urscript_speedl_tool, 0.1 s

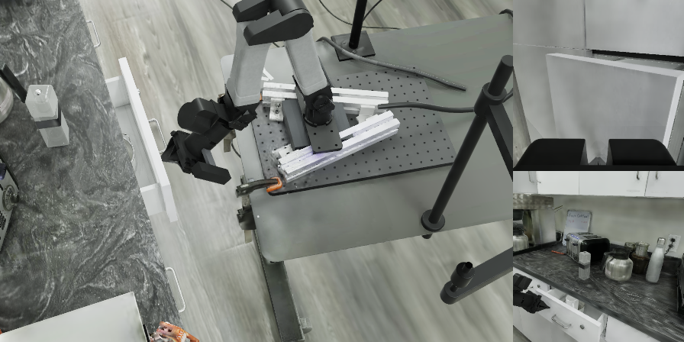R -214 1228 833, -68 69 -25, -65 -72 -24, 0. Camera 1334, 0 84 54, 100 0 0

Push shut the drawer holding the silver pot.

speedl(in_tool([0.002, 0.063, 0.081, -0.26, -0.03, -0.03]), a=5)
rq_move(255)
